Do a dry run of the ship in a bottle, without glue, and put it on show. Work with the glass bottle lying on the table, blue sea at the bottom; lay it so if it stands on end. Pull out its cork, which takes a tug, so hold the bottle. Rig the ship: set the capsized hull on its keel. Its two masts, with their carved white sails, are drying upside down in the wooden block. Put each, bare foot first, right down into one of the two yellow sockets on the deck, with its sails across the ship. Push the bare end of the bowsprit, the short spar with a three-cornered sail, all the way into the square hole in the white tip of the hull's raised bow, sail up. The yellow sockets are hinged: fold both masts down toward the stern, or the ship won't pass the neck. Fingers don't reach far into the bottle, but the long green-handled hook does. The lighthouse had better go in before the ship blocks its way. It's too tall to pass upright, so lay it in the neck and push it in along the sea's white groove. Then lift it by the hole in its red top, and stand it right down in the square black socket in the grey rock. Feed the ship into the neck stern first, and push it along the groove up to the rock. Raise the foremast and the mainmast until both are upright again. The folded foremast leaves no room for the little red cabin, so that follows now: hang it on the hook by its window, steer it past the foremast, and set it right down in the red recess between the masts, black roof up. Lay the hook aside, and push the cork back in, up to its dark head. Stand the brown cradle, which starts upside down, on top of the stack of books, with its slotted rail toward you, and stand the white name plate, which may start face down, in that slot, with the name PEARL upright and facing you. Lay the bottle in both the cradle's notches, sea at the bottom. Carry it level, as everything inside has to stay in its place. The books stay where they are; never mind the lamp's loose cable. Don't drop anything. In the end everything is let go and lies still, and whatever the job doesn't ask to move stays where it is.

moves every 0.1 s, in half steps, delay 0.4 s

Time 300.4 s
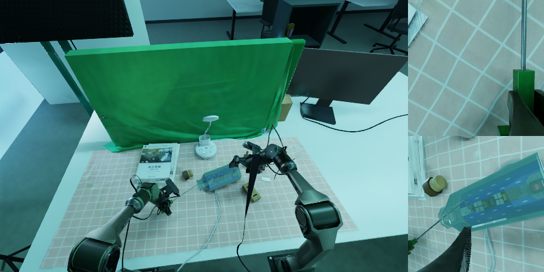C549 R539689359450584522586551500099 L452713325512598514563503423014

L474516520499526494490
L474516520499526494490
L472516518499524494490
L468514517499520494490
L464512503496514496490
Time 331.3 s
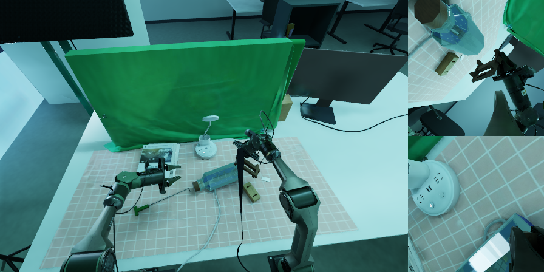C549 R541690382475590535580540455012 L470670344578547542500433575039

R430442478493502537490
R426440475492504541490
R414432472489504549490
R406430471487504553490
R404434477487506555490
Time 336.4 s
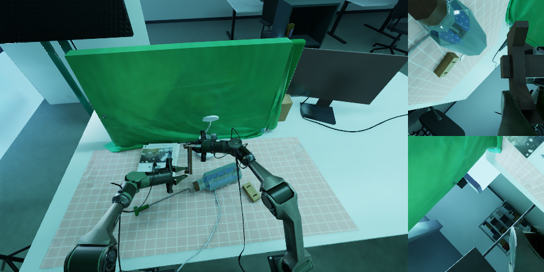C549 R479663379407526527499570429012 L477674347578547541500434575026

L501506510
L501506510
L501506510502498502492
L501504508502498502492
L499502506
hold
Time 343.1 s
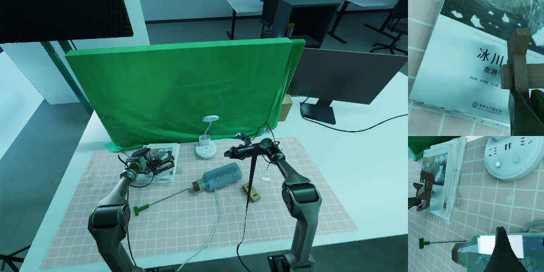C549 R530693380431567529573565521039 L426709373498590543592485537012

R578544483517468465500 L485518515508500505490
R578542483517466465500 L489516509
R578540479515466467500 L489508507
R578540477513466467500 L489502505
R579540475511464467505 L492500503502500502507
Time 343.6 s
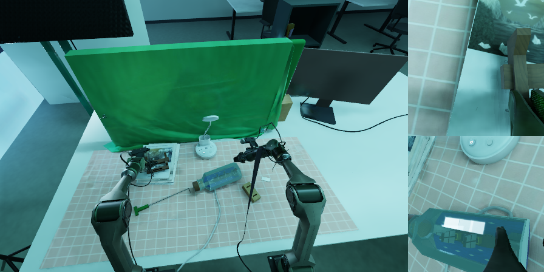C549 R543700378441576526577544546039 L417714378486588546595499530012

R581538473511462467505 L492500503
R581536471509462469500 L492500503502498502514
R581536469507462470500 L492500503
R579534467507462470500 L492500503502498502516
R580534465505460470500 L494502501500500500508
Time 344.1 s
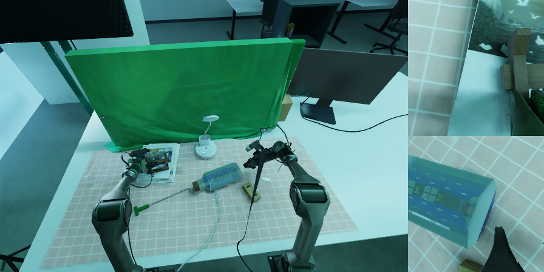C549 R558707374451585522570523568042 L417715378486587547595499530012

R580532463503458472500 L501480494
R578532461503458472500 L507458489
R557524469500472480500 L507458489
R551522473499476484500 L505448488
R547518474499476486500 L507446491
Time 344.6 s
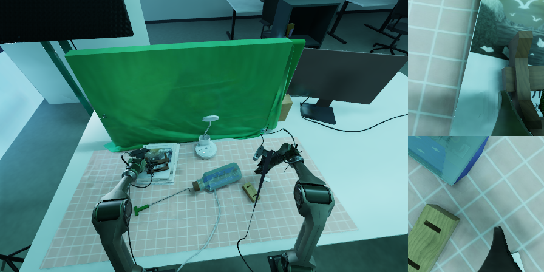C549 R573713369462591515552507585044 L416715379485587548595500530032

R547518472497476486500 L509446491
R538516475497482488500 L509454493
R526512482497490492500 L511458493
R517510488499494494500 L511462493
R511508489 L511462493
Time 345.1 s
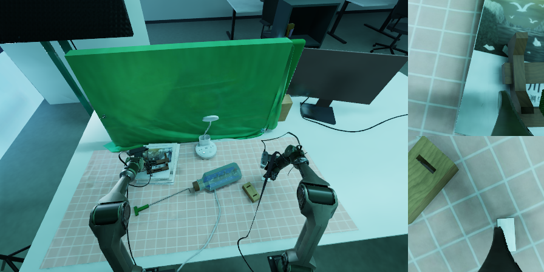C549 R583716365470595510533500594044 L416710376484587547595501531032

R511508489 L511462495
R511506491 L511462495
R511506493 L511464495
R509506495 L512466495
R506504499 L512472497
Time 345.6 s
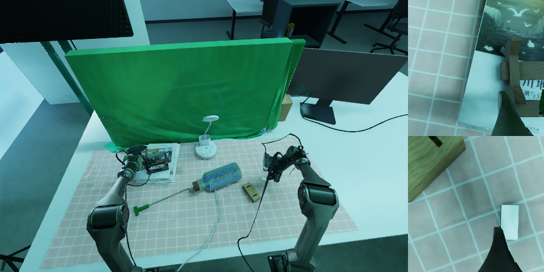C549 R586717363472596508527499596044 L416705375484587547595501531032

R504502500 L510476499
L510478499
L510480499
L508480499
L510480499
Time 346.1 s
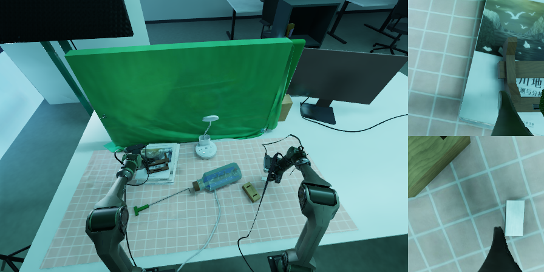C549 R587717362474596507526501596044 L416702374484587547595501531032

L508484501
L506490501
hold
hold
hold
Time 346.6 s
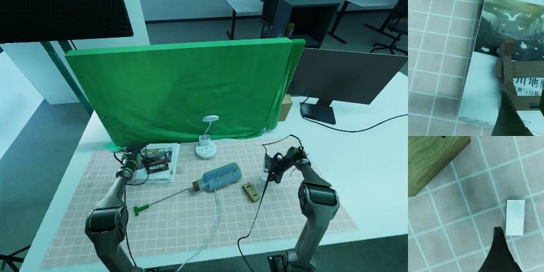C549 R587717362474596507526501596044 L417700374485587547595500531032

hold
R494514503 L495492508511506509500
R488528505 L491484515522512518500
R485538507 L494478522532518525507
R483546507 L498476524536520527507
R480550504498500504495 L508474521536524523507
R478550504498500504495 L518472518534526521500
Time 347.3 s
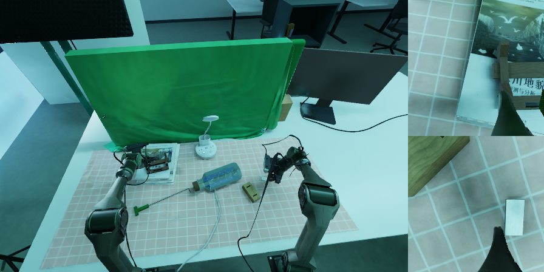C549 R588718362474596507527500596044 L418698375484585550596501529032

R482534504498502504492 L529472515533530517505
R484520503498500504494 L539472510533532517500
R486510501498500504493 L550474505533534515505
R486508501498500504495 L558476499531538513500
R488508501498500502492 L567478492529540509500
